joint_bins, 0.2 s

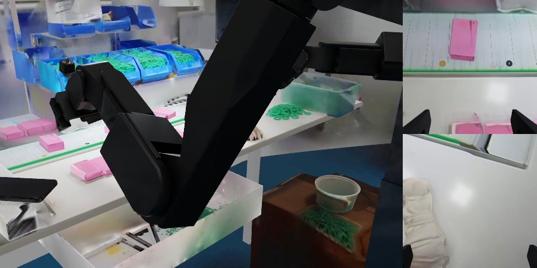R joints -14 49 36 -112 -47 -21 49, 419 -250 92, 64 22 -74, 33 -95 0, 99. L joints 20 -18 -9 92 18 9 -67, 530 272 97, 68 0 -73, 0 -100 0, 68. Camera -278 641 405, 68 -64 -37, -68 -73 1

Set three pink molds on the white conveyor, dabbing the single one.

128 128 128 128 128 129 128 254 128 128 128 128 128 128 128 176
